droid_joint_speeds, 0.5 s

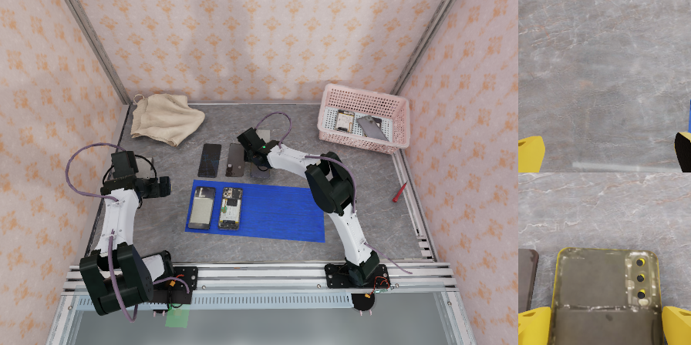R joints 41 131 98 -27 28 36, 458 -6 32, 64 -5 -77, -5 -100 2, 73. L joints 20 65 45 -41 6 10, 270 365 110, 49 4 -87, 9 -100 0, 86. Camera -166 27 945, 50 -2 -86, -1 -100 2

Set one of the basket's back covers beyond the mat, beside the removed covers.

[0.00, 0.00, 0.00, 0.01, 0.00, 0.00, 0.40, 0.00, 0.00, 0.00, 0.00, 0.00, 0.00, 0.09]
